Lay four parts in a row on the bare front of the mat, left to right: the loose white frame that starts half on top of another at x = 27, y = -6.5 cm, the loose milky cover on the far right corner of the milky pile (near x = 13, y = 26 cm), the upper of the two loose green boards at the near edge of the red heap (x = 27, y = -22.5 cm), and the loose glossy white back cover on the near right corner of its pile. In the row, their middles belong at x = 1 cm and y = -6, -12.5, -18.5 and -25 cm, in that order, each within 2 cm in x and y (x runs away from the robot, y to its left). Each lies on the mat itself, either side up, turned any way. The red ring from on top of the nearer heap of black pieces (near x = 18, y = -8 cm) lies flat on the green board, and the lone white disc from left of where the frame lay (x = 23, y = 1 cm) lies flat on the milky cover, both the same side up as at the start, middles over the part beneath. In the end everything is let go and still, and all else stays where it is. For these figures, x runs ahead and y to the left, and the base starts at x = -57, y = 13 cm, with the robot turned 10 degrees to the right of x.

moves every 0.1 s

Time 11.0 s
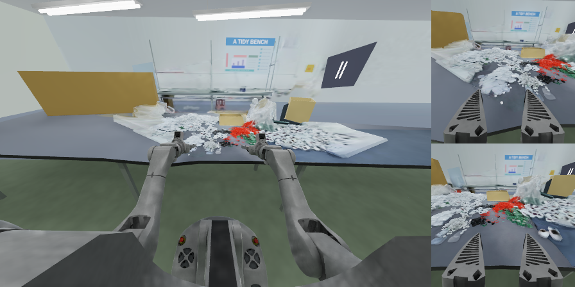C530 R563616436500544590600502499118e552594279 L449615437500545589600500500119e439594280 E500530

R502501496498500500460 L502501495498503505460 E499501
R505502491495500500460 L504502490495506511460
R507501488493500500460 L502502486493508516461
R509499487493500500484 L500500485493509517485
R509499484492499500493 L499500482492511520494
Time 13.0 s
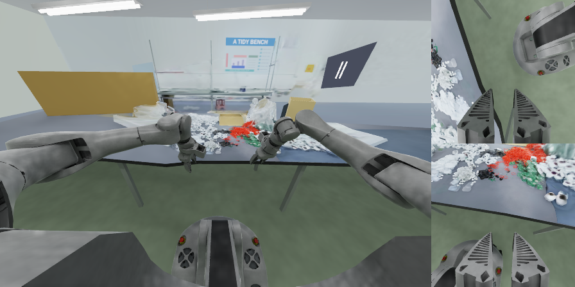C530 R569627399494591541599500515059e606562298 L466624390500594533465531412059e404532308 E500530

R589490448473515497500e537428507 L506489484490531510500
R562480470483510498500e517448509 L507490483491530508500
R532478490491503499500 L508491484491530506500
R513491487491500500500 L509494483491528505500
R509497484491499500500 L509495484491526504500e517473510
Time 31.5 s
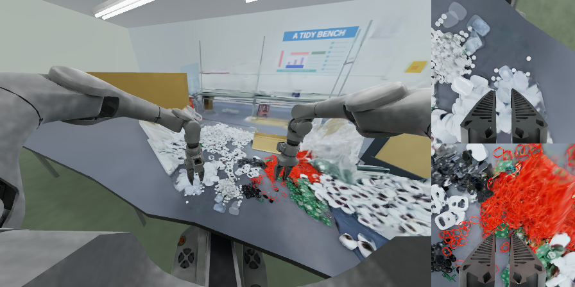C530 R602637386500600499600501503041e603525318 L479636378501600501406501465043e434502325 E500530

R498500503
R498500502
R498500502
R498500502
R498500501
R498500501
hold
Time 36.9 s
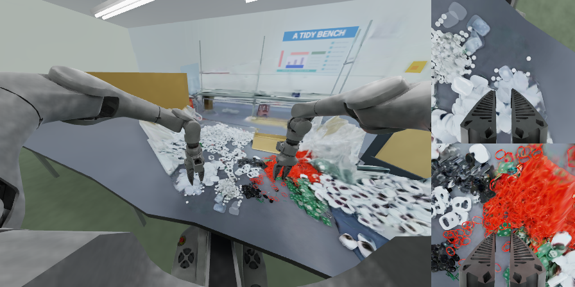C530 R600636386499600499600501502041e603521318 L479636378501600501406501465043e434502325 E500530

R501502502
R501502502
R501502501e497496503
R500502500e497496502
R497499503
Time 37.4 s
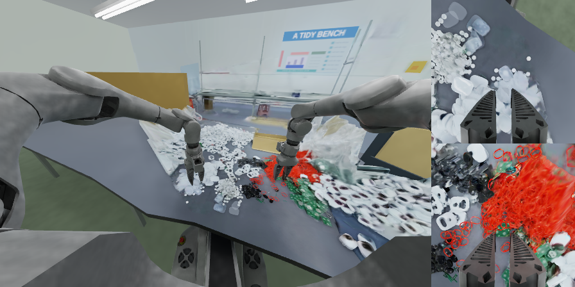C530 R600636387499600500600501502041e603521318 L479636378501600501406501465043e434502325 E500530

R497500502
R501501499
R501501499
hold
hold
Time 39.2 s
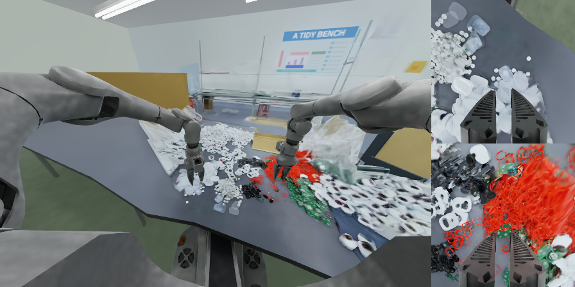C530 R600636387498600500600502503041e602521319 L479636378501600501406501465043e434502325 E500530

R503503498e498495502
R502502499
R500502499
hold
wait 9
R501500499500499499500
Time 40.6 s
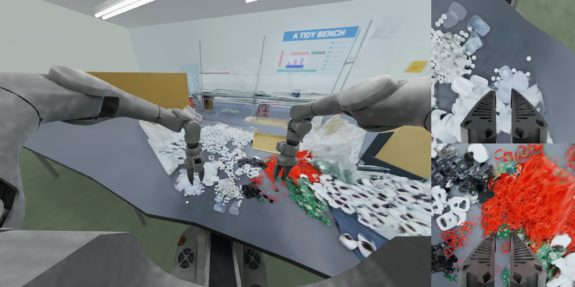C530 R601637387499600499600501503041e602519319 L479636378501600501406501465043e434502325 E500530

R501499499500497499500
R501498499
R504498499
R505500499
R506501499
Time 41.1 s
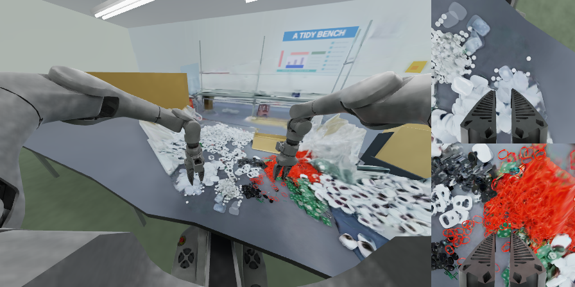C530 R600636386499600499600501505041e602518319 L479636378501600501406501465043e434502325 E500530

R505501500
R505500500e497497502
R504501500
R499499502
hold
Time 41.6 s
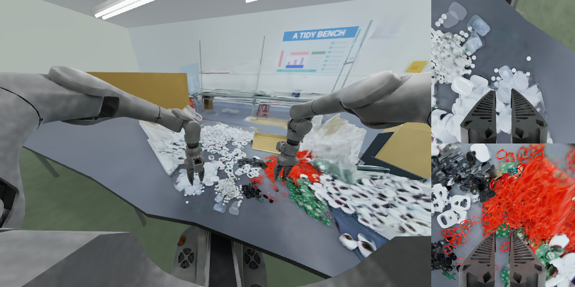C530 R601636386500600500600500506041e602517319 L479636378501600501406501465043e434502325 E500530

hold
hold
hold
hold
hold
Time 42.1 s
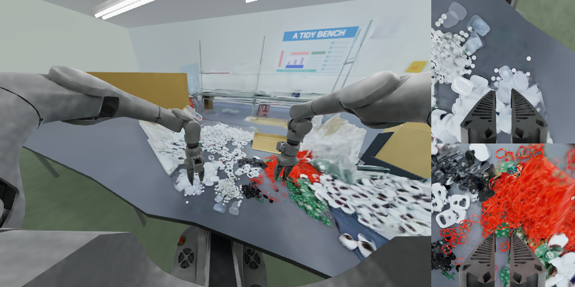C530 R602636386500600499600500506041e602517319 L479636378501600501406501465043e434502325 E500530

hold
R499500501
R498500501500501501500
hold
R500502499
R500504498
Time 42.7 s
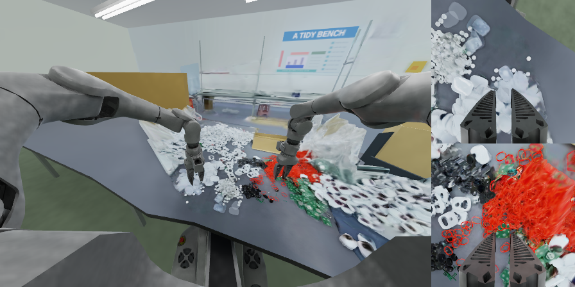C530 R601636387499600500600501505041e602517319 L479636378501600501406501465043e434502325 E500530

R500505498
R500504499
R499503499
R500503499
R500502500
hold
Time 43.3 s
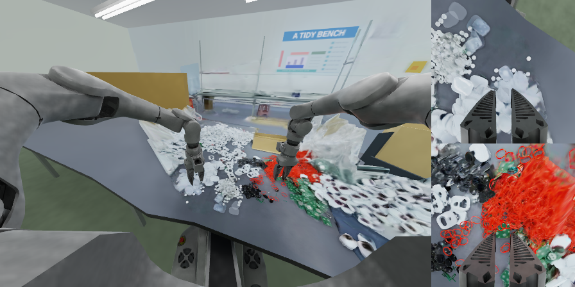C530 R601637387499600500600501505041e602518319 L479636378501600501406501465043e434502325 E500530

hold
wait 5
L500501500
R500500500500500500490 L500501500500500500484
R500500500500500500489 L500501500500500500484
R500500500500500500494 L500501500500500500494
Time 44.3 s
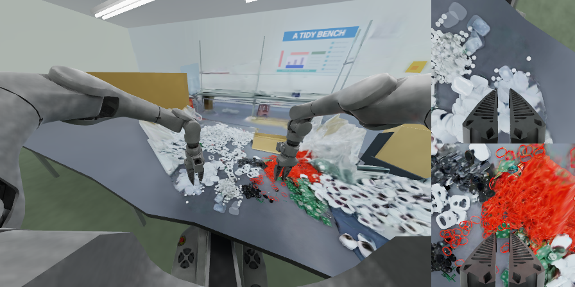C530 R601637386499600499600501505036e602518319 L479636378501600501406501465032e434502325 E500530

R500500500500500500495
R500500501500500500495
R500500501500500500495
R500500500500500500505 L499501501500500500506
hold
hold
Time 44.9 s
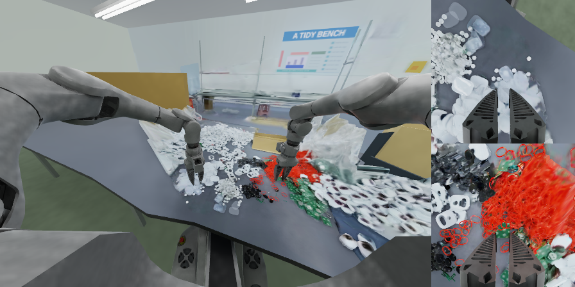C530 R601637386499600499600501505036e602518319 L479636378501600501406501465032e434502325 E500530

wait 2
L500498500
L500495500
L501489499
L504484498
L512482495
L518482492e508482498
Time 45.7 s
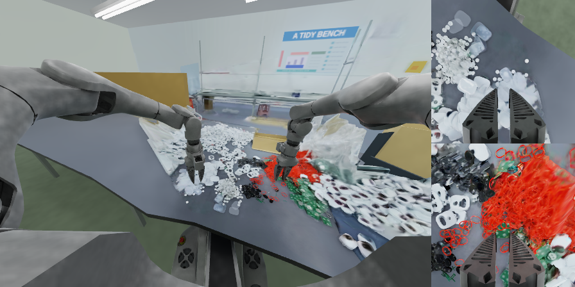C530 R601637386499600499600501505036e602518319 L480631376500600501406501465032e434498324 E500530

L526486488e513482499
L532487487
L538493482
L541496479
L545498475
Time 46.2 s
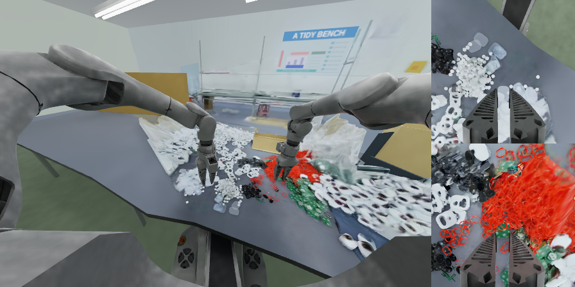C530 R601637386499600499600501505036e602518319 L497627367501600501406501465032e441493324 E500530

L549499474
L550500472
L550501470e537496501
L550501469500502501500e539497500
L551500472
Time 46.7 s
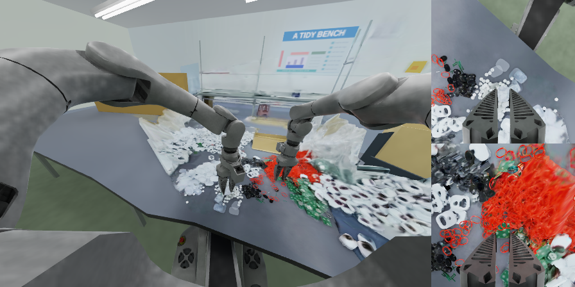C530 R601637386499600499600501505036e602518319 L522627354501600502406501466032e457492325 E500530

L551501470
L550502470
L549502470
L549502470
L545502471
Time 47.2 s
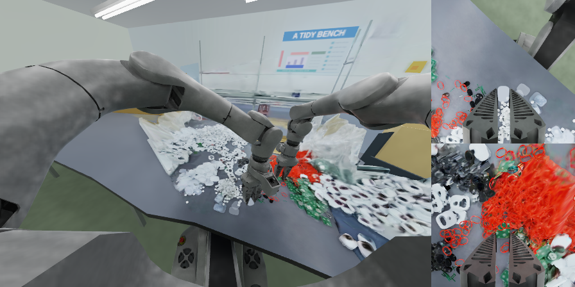C530 R601637386499600499600501505036e602518319 L547627340501600502406501467032e476495322 E500530

L542502473
L537505476499501500500
L534508478
L527512481
L521515484
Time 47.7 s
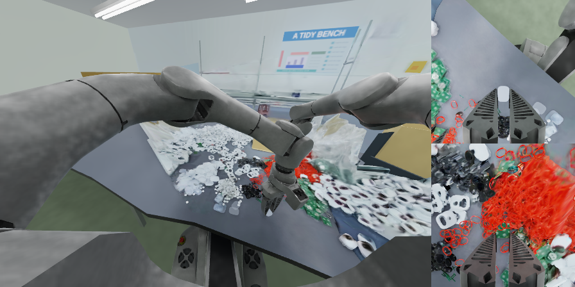C530 R601637386499600499600501505036e602518319 L563630332501600502405502468032e489501317 E500530

L512516489
L505517495
L502513498
L501508498
L501504499
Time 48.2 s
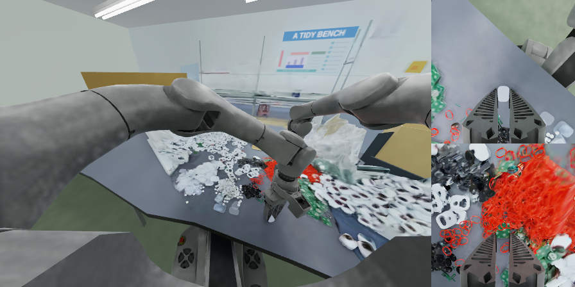C530 R601637386499600499600501505036e602518319 L566637329501600502405501467032e493506316 E500530

hold
L501500499500500500514
L501500499500500500511
L501500499500500500506
hold
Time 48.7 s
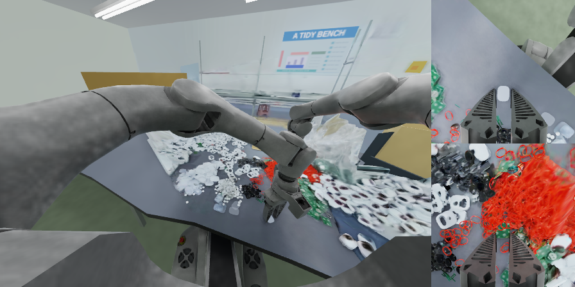C530 R601637386499600499600501505036e602518319 L566637329500600502405501467042e493506316 E500530

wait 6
R500498500 L500494500
R500496499 L500489500
R500491497 L497477501
R501487496 L494468501
R500484491500497500500 L478464506500497500500
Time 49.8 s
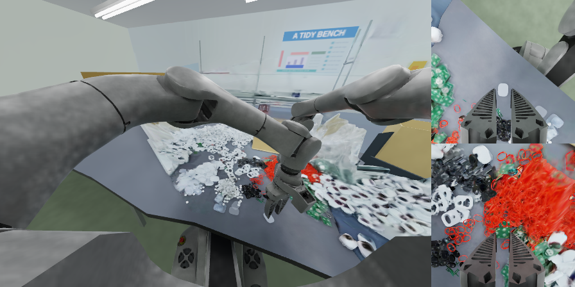C530 R600633385499600499600501506036e604514317 L564627328501600501406501467042e489499316 E500530

R498483484499494500500 L463464510500495500500
R496484479500489500500 L447474515500494500500
R495487474501485499500 L439484516500493500500
R491490467501480500500 L434492516500492500500
R489493463501476500500 L434494516500492500500
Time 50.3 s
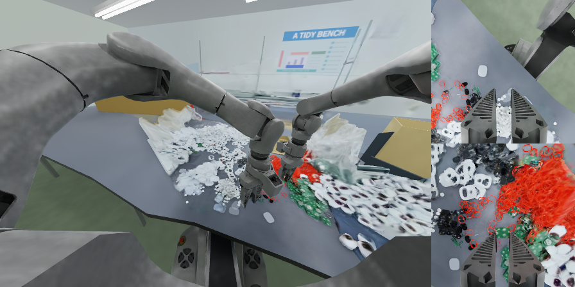C530 R597628370500600499595500532036e613501308 L537619335501600501409501458042e465487321 E500530

R487495462500474501500 L434494515500492500500
R486497463500473501500 L435493514500491500500
R486498463500472501500 L436493515500491500500
R485498463500472501500e520499476 L436494516500491499500
R485497463500472501500e520503475 L438494514500492499500
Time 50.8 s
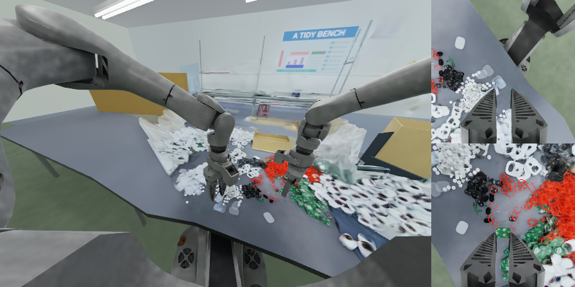C530 R591627351500600499567501574036e622496296 L503617342500600501417500444042e438482318 E500530

R485499460500473501500 L438493513500493499500
R486500460500474501500 L439492513500494499500
R484499462500474501500 L441492513500494499500
R485501466501478500500e513508480 L448493511500495499500
R487504470501482500500e514515482 L454494509500496499500
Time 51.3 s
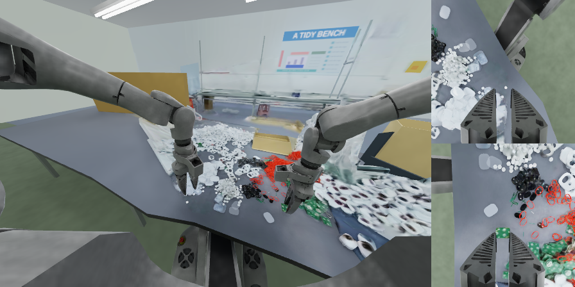C530 R584628332501600499529500596035e629496286 L473615348499600501423500436042e416480308 E500530

R491511473500488501500 L464495508501497499500
R494515479499492500500 L471496508
R496515491500495500500 L479497505
R499516496e505522499 L486497503500499499500e498493493
R501513498e506524497 L493498501e505490497
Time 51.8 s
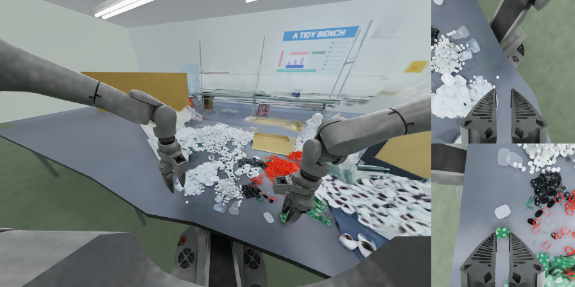C530 R581634326500600500518500598035e631502284 L461615350500600501425501434042e408480302 E500530

R502512493 L500496503
R501506497
R502502501
R503501502500500499514 L501500498
R503501502500500499510 L501500498
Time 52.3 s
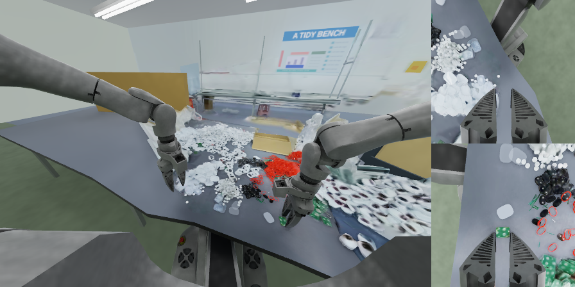C530 R581636325500600499519501598042e632506284 L461614351500600502425502434042e409479301 E500530

R503501501500500499506
R502501500
hold
hold
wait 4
R500495500
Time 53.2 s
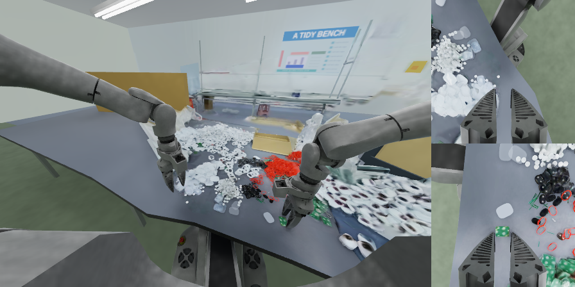C530 R582637325501600499519501598044e632506284 L461614351501600502425502434042e409479301 E500530

R500490500
R498482507500499501500e502498495
R496477513500497501500e500496498
R492480532501493500500
R489486546501490500500
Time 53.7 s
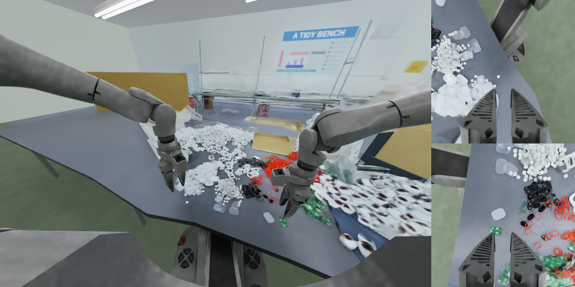C530 R579627334500600499513501599044e630502287 L461614351501600502425502434042e409479301 E500530

R488496549500486499500
R488501549500484499500
R487503548500482499500e479503531
R487502549500481500500e479508529
R487504546499482500500
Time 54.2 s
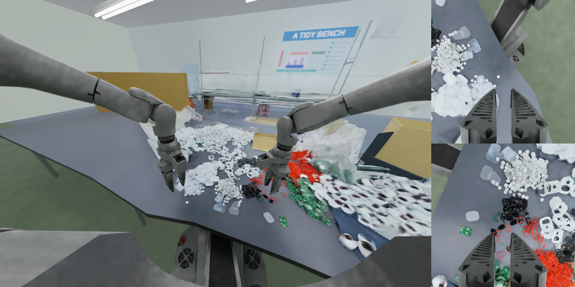C530 R573626361500600500483500599044e619501303 L461614351501600502425502434042e409479301 E500530

R487504548499482500500
R487505549499482499500
R487506549499482499500
R488509543499485499500
R490511538500488499500
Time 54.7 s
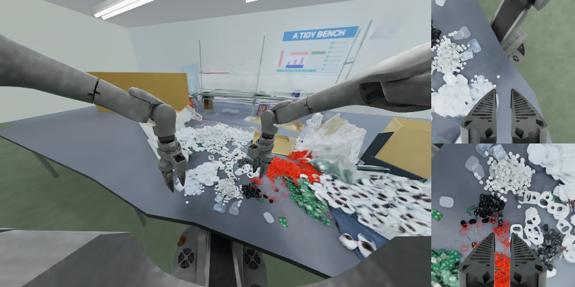C530 R566627384500600500458500591044e606508316 L461614351501600502425502434042e409479301 E500530

R492510530500491499500
R494510524499493500500
R496508516499496500500
R499507510499497499500
R500503504
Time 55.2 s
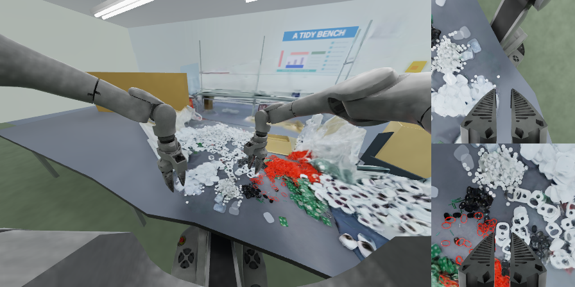C530 R563630396500600500449500586044e596518322 L461614351501600502425502434042e409479301 E500530

R501502500
R502501499
R502501500
R502501500
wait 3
R500503500500501500500
R500507500500502500500
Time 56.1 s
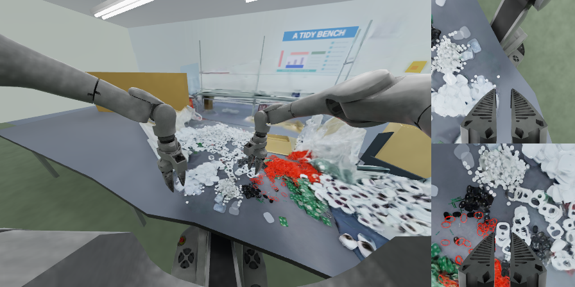C530 R563631396501600500449501586044e595519322 L461614351501600502425502434042e409479301 E500530

R499510500500503500500
R499512500500503500500
R499511500
R498509500
R499506500
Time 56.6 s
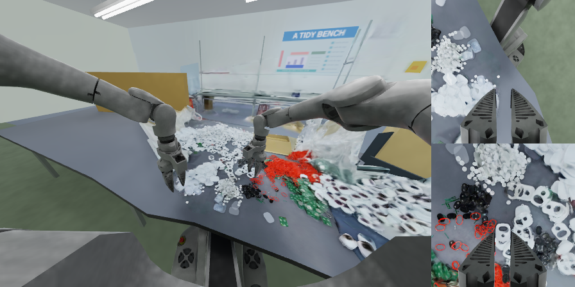C530 R564636396501600500451501587044e594522322 L461614351501600502425502434042e409479301 E500530

R499505500
R499503500e498496501
R499503500e498495501
R498499502
R499499502
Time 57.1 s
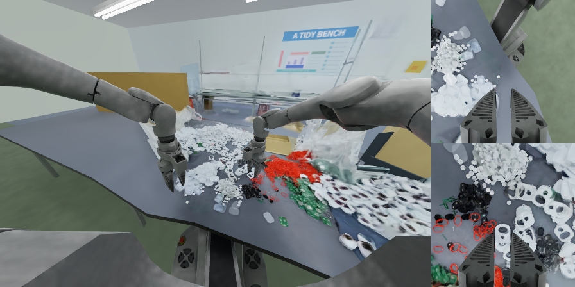C530 R563637396501600499451501587044e594521323 L461614351501600502425502434042e409479301 E500530

R499499501
R499499501
hold
hold
hold
hold
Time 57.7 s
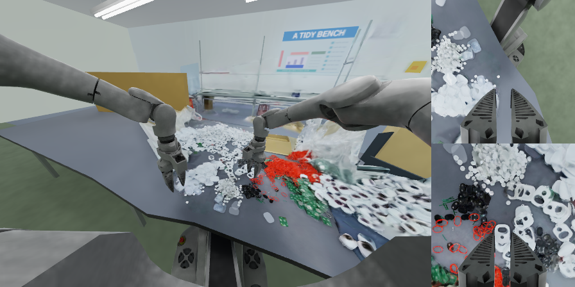C530 R563637396501600500451501587044e594521323 L461614351501600502425502434042e409479301 E500530

R500500500500500500489
R500500500500500500489
R500500500500500500495
hold
hold
R500500500500500500496
R500500500500500500505
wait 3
R501498500
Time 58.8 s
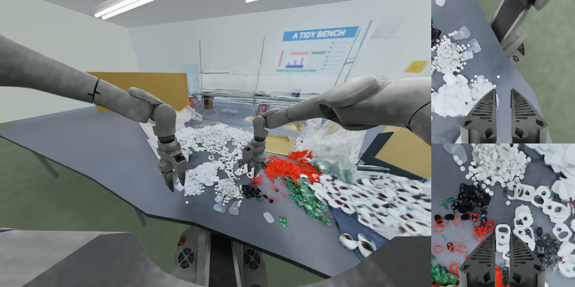C530 R563637396501600500451501587039e594521323 L461614351501600502425502434042e409479301 E500530

R501495500
R500490499
R500485498
R499483491500502500500
R498482484500504500500
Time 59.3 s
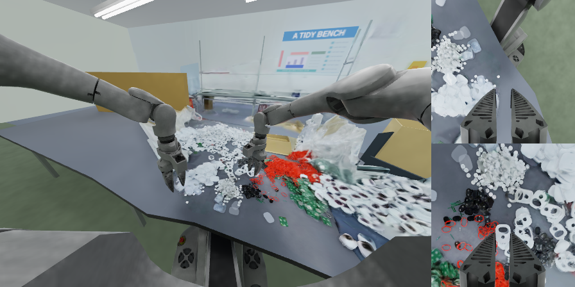C530 R562631393501600499453501588039e596515321 L461614351501600502425502434042e409479301 E500530

R496485475501507500500
R495488469501508500500
R494491462500511500500
R493494458500514500500
R493497452500517499500
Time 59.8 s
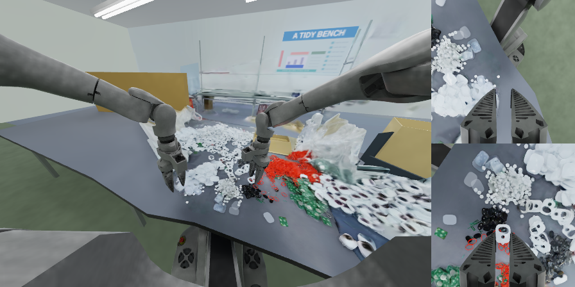C530 R558628374500600499472501596039e604503316 L461614351501600502425502434042e409479301 E500530

R492498448500518499500
R491497447501519500500
R491497448501519500500
R493498451500517499500e515513493
R493500453500515499500e513519495
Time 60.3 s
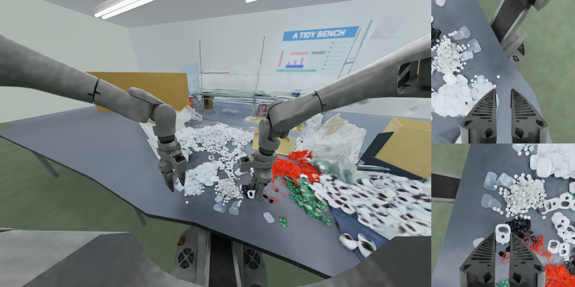C530 R552626348500600501505499600039e610502311 L461614351501600502425502434042e409479301 E500530

R497508454499512500500
R497509460499509500500
R495513470499507500500
R496517476499504500500
R497518485e497503503
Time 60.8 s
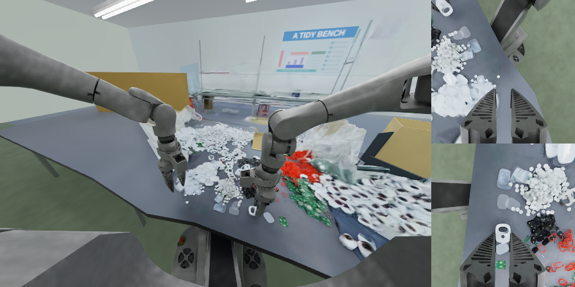C530 R551632332501600499518501598039e613509310 L461614351501600502425502434042e409479301 E500530

R497517493e495500504
R496510501
R497508501
R498506500
R499503500
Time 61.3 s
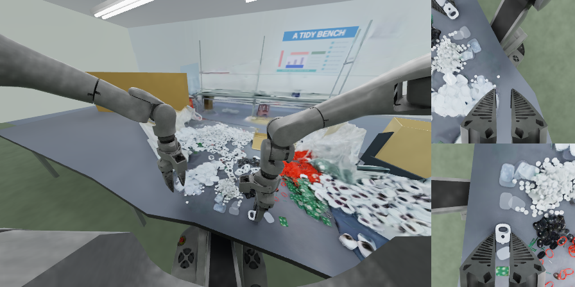C530 R550636331501600499518501598039e612510311 L461614351501600502425502434042e409479301 E500530

R499501501500500500514
R499501501500500500512
R499501501500500500508
hold
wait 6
R499494500
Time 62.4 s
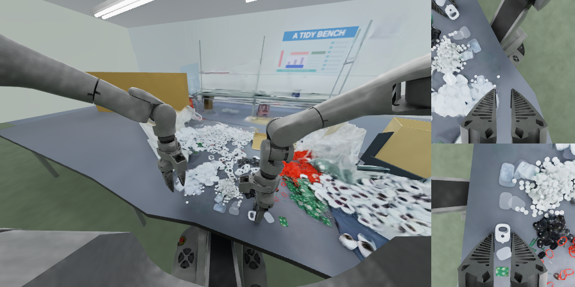C530 R550637331501600499519501598049e611509312 L461614351501600502425502434042e409479301 E500530

R499488500
R497477504
R494468509
R482471524501498500500
R471477536e466478517
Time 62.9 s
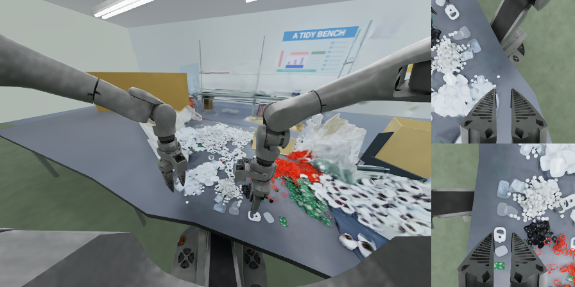C530 R544625336500600498518502598049e607504314 L461614351501600502425502434042e409479301 E500530

R465488542501497499500e457485522
R461495544501496499500
R460500543501495500500
R460502542500495500500
R460502541500496499500
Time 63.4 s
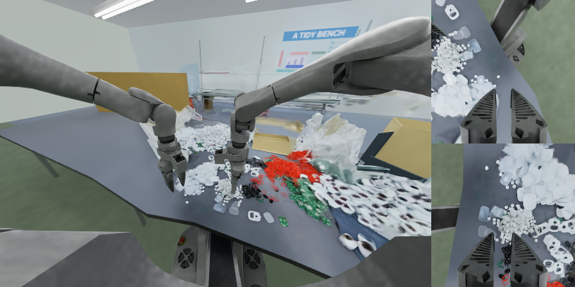C530 R527623357500600499512501599049e587502323 L461614351501600502425502434042e409479301 E500530

R459502541500496499500
R461503539500496500500
R465504536501497500500
R472505529
R477505523500498499500
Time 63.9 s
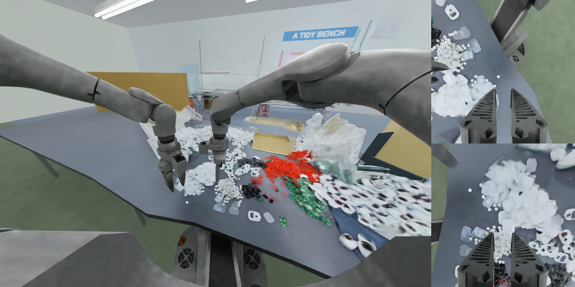C530 R507623377500600500507500600049e564509327 L461614351501600502425502434042e409479301 E500530

R485504516
R490503511
R498502506
R501502502
R503501501
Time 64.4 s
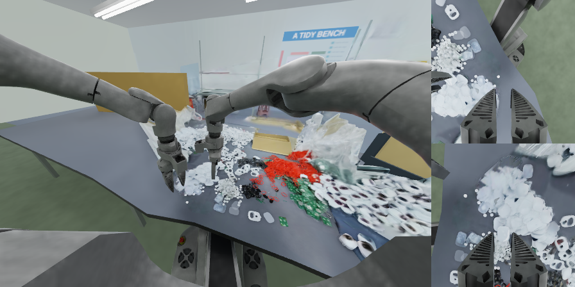C530 R503624381500600500506501600049e557514327 L461614351501600502425502434042e409479301 E500530

R504501501
R504501502
R504501502
R503501501
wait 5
R500503500
